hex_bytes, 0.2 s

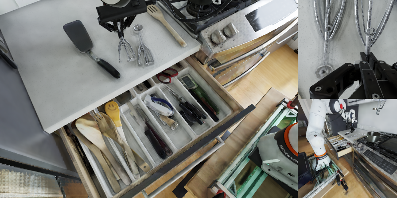R -105 519 535, 2 100 1, -94 2 -33, 9. Camera 591, 0 89 45, 100 0 0

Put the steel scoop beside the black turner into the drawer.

8047FF803800800800FFF
